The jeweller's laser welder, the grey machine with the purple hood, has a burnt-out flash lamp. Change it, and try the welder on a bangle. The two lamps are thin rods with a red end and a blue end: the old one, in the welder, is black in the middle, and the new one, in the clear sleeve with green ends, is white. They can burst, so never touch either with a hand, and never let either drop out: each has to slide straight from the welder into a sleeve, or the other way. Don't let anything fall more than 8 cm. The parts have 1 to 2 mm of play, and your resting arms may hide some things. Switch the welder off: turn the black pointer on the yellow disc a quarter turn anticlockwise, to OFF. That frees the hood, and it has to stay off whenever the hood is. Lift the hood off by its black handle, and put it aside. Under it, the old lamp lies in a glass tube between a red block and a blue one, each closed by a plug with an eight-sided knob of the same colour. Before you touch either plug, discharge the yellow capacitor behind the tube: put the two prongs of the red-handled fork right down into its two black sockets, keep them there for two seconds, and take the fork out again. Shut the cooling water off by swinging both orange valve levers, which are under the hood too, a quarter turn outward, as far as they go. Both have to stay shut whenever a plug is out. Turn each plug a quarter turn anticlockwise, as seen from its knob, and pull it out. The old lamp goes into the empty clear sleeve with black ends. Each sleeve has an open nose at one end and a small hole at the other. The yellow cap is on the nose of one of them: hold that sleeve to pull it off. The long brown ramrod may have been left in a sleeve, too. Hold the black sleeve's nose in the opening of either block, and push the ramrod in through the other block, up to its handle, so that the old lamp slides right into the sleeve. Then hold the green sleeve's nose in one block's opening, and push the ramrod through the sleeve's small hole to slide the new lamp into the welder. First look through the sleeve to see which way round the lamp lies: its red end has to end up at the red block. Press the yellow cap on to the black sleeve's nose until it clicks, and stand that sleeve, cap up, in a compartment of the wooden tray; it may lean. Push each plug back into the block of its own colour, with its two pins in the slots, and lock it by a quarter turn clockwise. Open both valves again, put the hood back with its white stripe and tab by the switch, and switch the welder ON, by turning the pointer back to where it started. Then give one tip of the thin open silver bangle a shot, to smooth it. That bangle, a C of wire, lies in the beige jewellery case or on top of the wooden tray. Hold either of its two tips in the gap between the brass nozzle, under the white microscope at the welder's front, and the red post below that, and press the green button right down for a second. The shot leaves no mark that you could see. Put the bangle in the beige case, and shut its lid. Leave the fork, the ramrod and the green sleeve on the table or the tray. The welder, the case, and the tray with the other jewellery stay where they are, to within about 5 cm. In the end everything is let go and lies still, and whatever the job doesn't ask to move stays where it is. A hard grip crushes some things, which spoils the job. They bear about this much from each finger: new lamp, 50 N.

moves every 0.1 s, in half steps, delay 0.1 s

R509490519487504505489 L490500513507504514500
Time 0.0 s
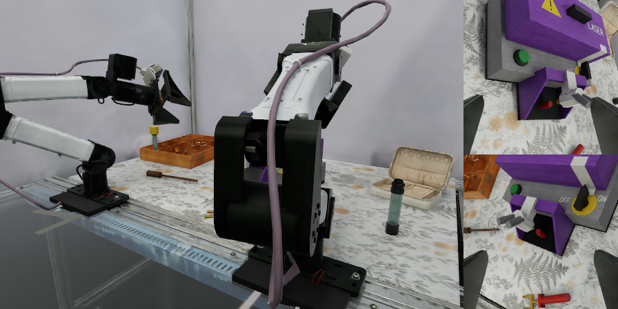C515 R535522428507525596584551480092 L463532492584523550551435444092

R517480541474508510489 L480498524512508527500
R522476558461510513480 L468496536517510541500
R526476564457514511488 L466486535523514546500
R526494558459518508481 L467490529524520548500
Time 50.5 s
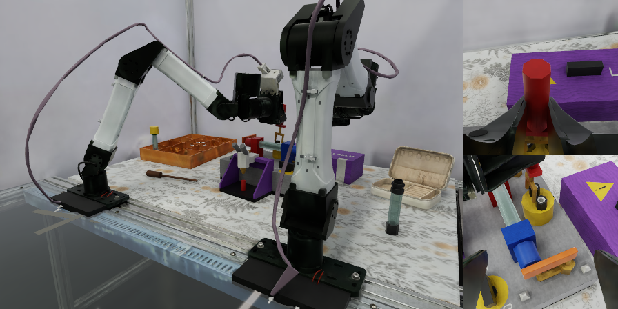C515 R555538475457518588590503543092 L542538504566503575575505434017

R498490499 L503456508506500481490
R498492499 L503456508506500481490
R500492500 L503456508506500481490
R500492500 L503456508506500481490
R500492500 L503456508506500481490
R500494500 L503456508505500480490
R500494500 L503456508505500480490
R500494500 L503456508504500482490
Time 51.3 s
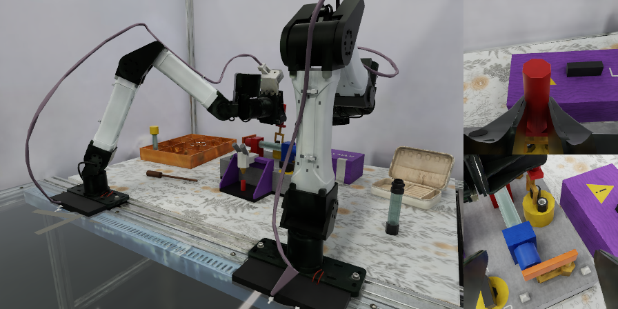C515 R555538475457518588590503544092 L542538504566502575575505434017

R500494500 L503456508504500482490
R500494500 L503456508506500483490
R500494500 L503456508504500482490
R500500500500500500500 L500500500500500500490
hold
hold
hold
hold
L501486503501500494490
L502464505504500486490
L503454508505500480490
L503454508505500480490
L503454508504500482490
L503454508504500482490
L503456508504500482490
L503456508504500482490
L503456508504500482490
L503454508504500482490
L503456508504500482490
L503456508504500482490
L504456506504500482490
L503456508506500483490
L504456506504500482490
L503456508504500482490
L503456508504500482490
L500500500500500500490
hold
hold
hold
hold
hold
L500500500
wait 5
L495492496
L491484491
L493472492501500492490
L494458495504500486490
L495444498507498479490
L495432498508498473490
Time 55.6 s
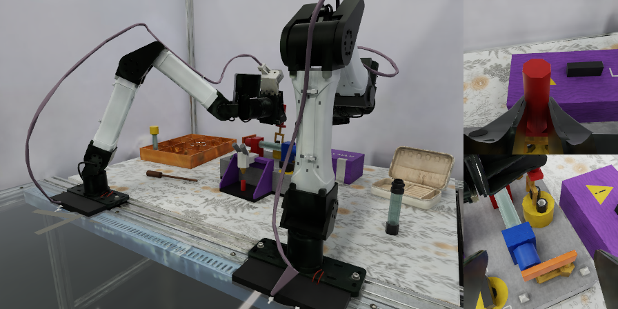C515 R555537475457518588590502544092 L542538504566502575575505434017

L497432501508498473490
L498432504510498474490
L500450504507498484490
L498470505506498492490
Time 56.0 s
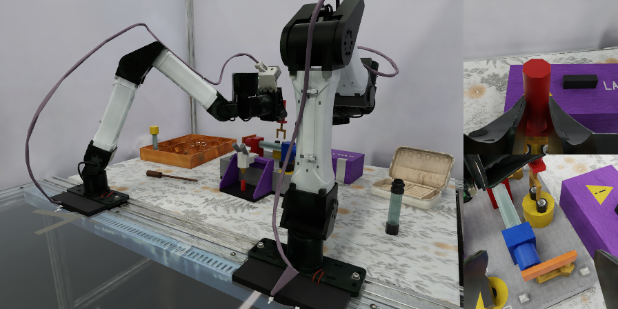C515 R555537475457518588590502544092 L542534504565496575576500434017

L499484506503498497490
L499486506
L500486504
L498482504
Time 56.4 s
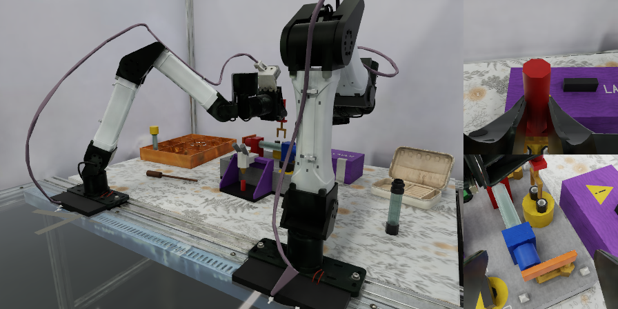C515 R555537475457518588590502544092 L542535505565495576576500435017

L499478502
L499476502
L499476502
L499476502
L499478502
L499478502
L499478502
L499478502
L499478502
L499478502
L499480502
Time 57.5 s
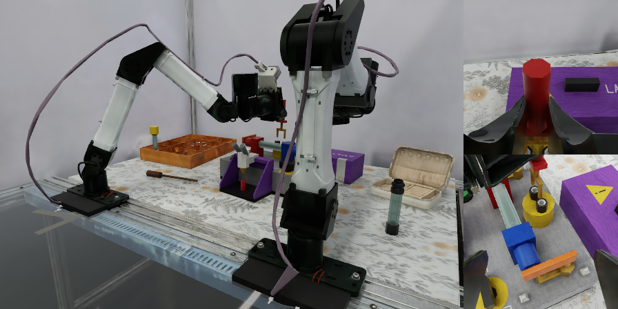C515 R555537475457518588590502544092 L542535505565495576576501435017

L500482500
L500484500
L500484500
L501484498
L500484500
L500484500
L501484498
L501484498
L501484498
L501484498
L501484498
L501486498
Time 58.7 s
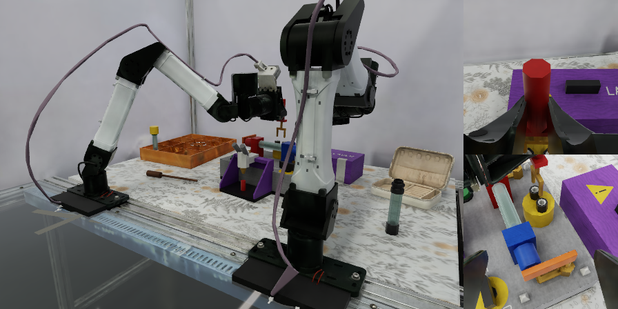C515 R555537475457518588590502544092 L542534505565494576576501435017

L501488498
L500490500
L498490499
L498492499
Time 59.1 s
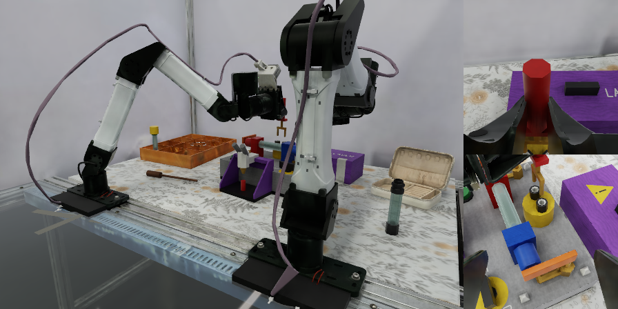C515 R555537475457518588590502544092 L542533505565494576576500435017

L498492499
L498492499
L498492499
L498492499
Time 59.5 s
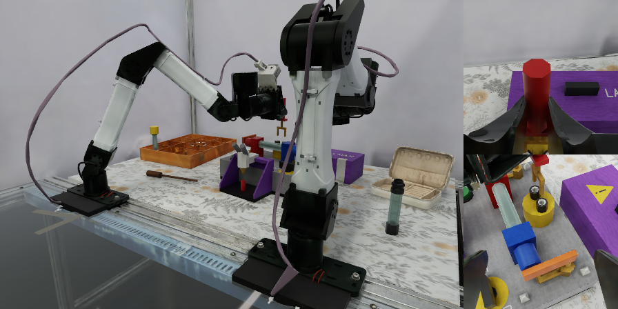C515 R555537475457518588590502544092 L542533505565494576576500435017

L498492499
L498498499
L498504499
L498506499
L498514499
